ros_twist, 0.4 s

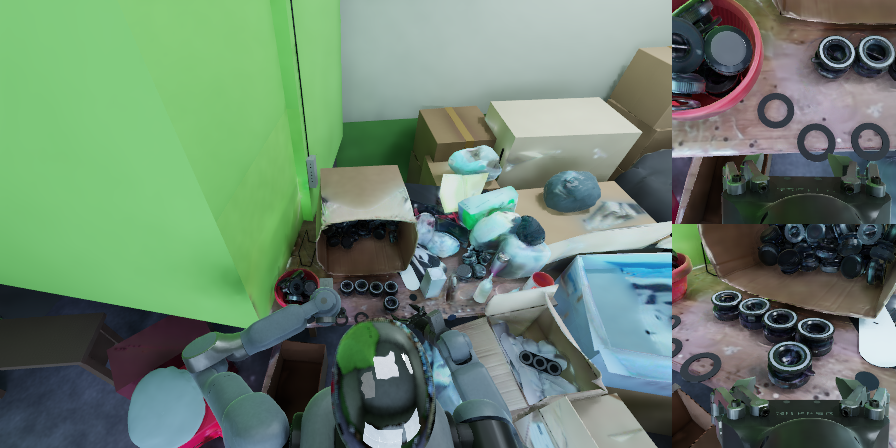R 503 -175 54, 73 40 -56, 48 -88 0, 86. L 466 98 91, 34 -2 -94, 1 -100 2, 71. Camera -114 46 1214, 69 2 -73, -1 -100 -3

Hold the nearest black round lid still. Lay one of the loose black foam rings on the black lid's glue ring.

right_twist: {linear: {x: 0.004, y: 0.000, z: -0.002}, angular: {x: 0.00, y: 0.02, z: 0.00}}
right_gripper: {position: 0.086}
left_twist: {linear: {x: 0.035, y: -0.062, z: -0.053}, angular: {x: -0.05, y: 0.51, z: 0.27}}
left_gripper: {position: 0.071}
